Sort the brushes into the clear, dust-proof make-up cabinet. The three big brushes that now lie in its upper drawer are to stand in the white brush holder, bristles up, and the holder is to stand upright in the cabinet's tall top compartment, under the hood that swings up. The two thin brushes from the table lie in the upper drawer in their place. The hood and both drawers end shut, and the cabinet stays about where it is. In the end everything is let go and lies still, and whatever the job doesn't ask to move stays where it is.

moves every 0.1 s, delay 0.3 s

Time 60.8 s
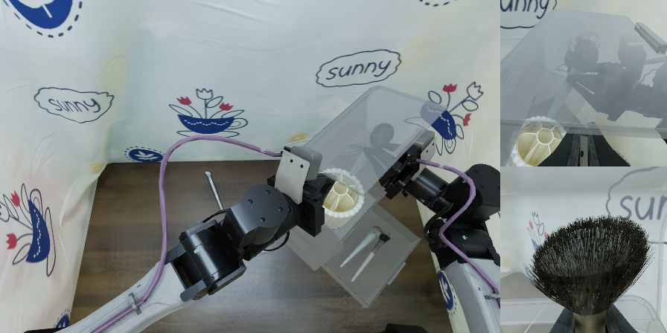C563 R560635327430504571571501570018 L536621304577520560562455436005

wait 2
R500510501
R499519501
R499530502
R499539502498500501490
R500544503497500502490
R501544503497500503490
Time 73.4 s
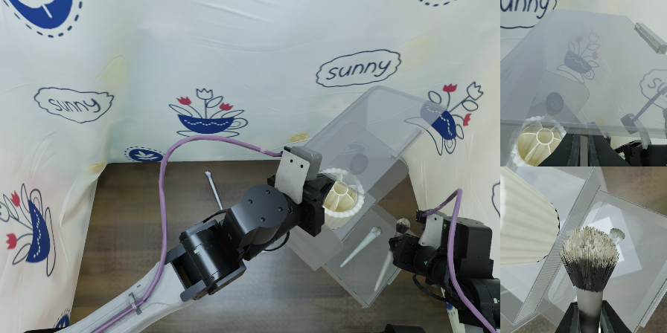C563 R582675289487582555593529479013 L536621304577520560562455436005

R483443505531479500490
R483442505531479500490
R482440505532478500490
R480439505532477500490
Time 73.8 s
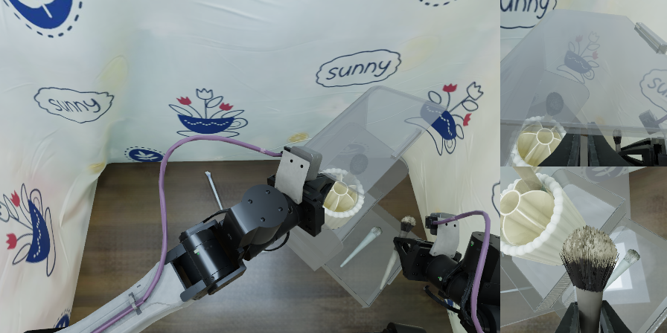C563 R580664288477569568595532500013 L536621304577520560562455436005

R478439505533477499490
R476439504533477499490
R475439506534477498490
R476438507534478498490
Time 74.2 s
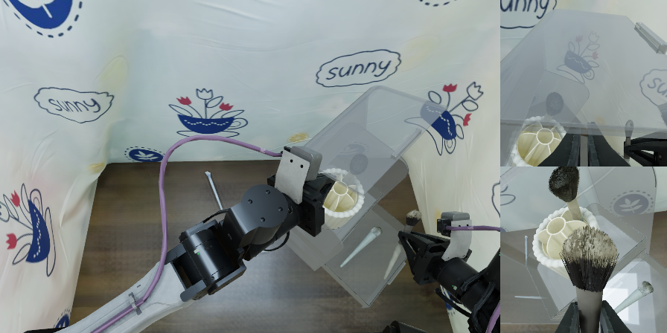C563 R578654289465553577593532520013 L536621304577520560562455436005

R475439510534479498490
R475442513533479498490
R471449519531480499490
R469454524528481500490
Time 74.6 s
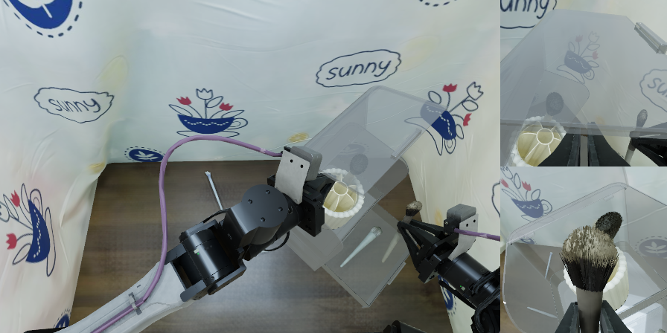C563 R573642291450533580587524544013 L536621304577520560562455436005

R476462519523487501490
R477467521519493501490
R475474524516497500490
R472478525514497500490
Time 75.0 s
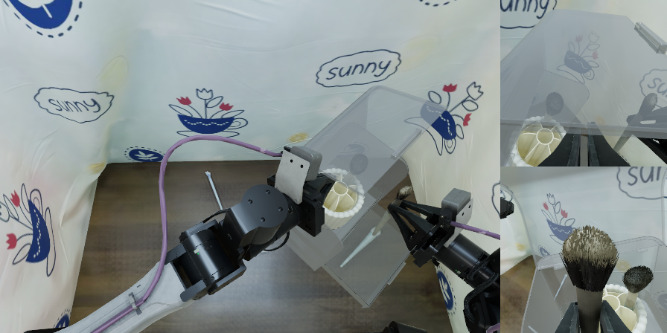C563 R564633297434515574576512564013 L536621304577520560562455436005

R477486529511501501490
R483489528510503502490
R484488523509503502490
R489484517510503502490
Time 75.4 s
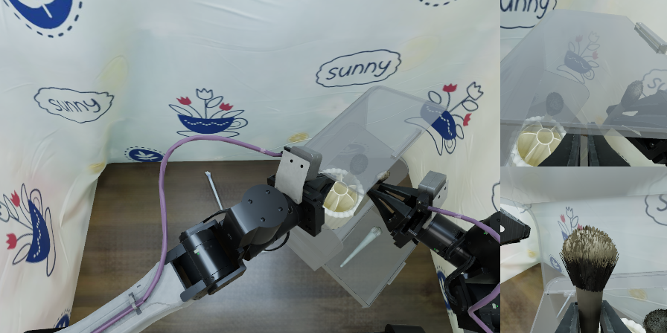C563 R554631304428509569569505572013 L536621304577520560562455436005

R493486511510503502490
R497490506509502503490
R498493504507501503490
R498492502507501503490
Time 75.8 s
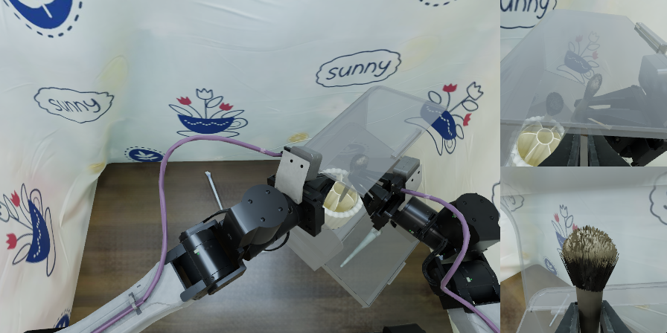C563 R549634312429509569570504571013 L536621304577520560562455436005

R496490501507500502490
R496490500507500502490
R496490500506500502490
R497491501506500502490
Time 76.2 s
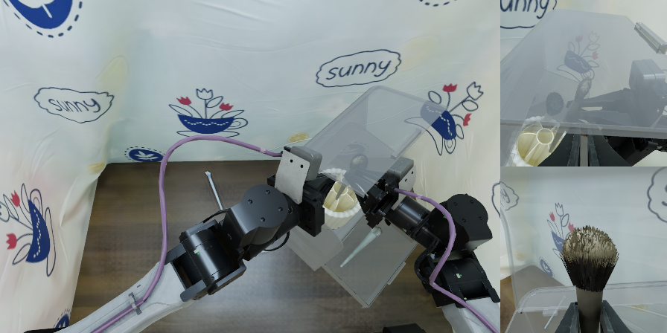C563 R548637314430508571571503570013 L536621304577520560562455436005

R497489500506500502490
R498487500506500502490
R498485499506499503490
R498484499506499503490
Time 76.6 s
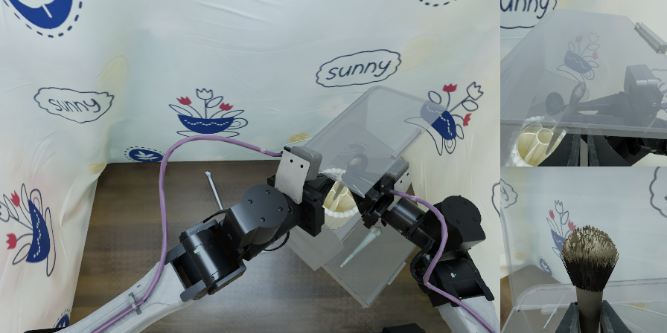C563 R548639314430508571571503570013 L536621304577520560562455436005

R498485499506499502490
R499485499505500502490
R499486498505500502490
R499489498504499502490
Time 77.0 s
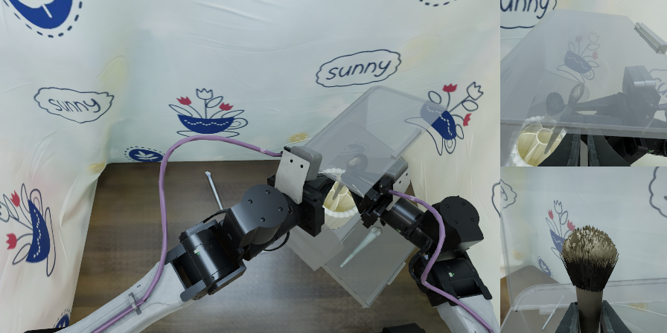C563 R548639315430507571571502570013 L536621304577520560562455436005

R499491498503499501490
R500494498
R500497499
R500497499
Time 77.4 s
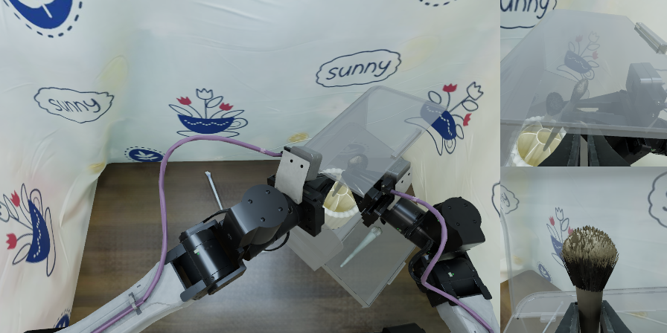C563 R547637315430503571571501570013 L536621304577520560562455436005

R500497499
R500497499
R500497499
R500497499
R500498499
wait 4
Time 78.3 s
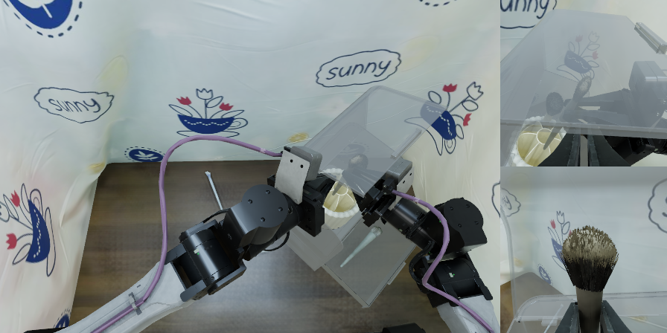C563 R547636314430502571571500570013 L536621304577520560562455436005

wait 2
R500510500 L503501491501499502500
R500519501 L506501481503498503500
R499529501 L497500470504498504500
R499537501 L485499464504498504500
R499528501 L479497476504497503500
R499525500503500499490 L475504483505500505500
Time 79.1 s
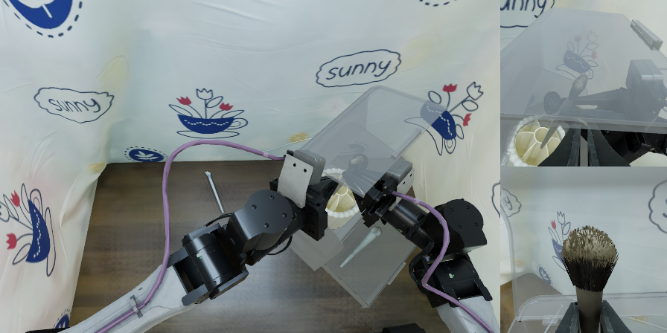C563 R547637314429502571571500571013 L537621301577520560562456435005

R498525499505500498490 L477520487505505509500
R498526499504500498490 L483529490504507511500
R498528499505501497490 L489533492504511511500
R498528499507501496490 L491535495505513512500
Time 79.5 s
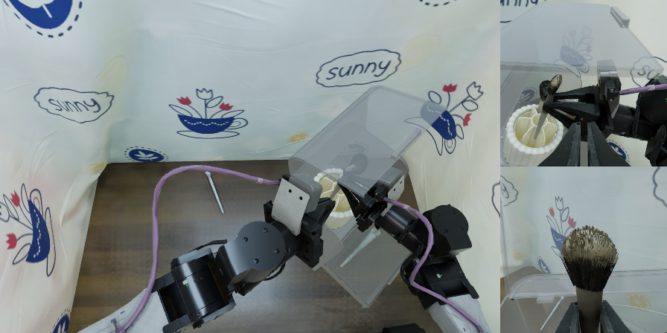C563 R547646314429503571571501571013 L533622292577520560563460433005

R498529499506501496490 L492534496505513511500
R499532500506501495490 L493534494506515511500
R499531500507501495490 L494533493506517511500
R499530499506501495490 L493529493506517509500
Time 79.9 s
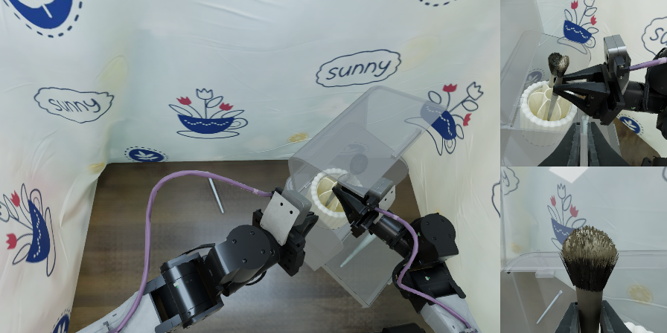C563 R546654313429503570570497571013 L529635290579530554562469428005

R499521499505501496514 L493530493506517509500
R500509500505501498513 L492533492506517509500
R500505500504501499511 L491534492506517509500
R500508500 L489535493506516509521
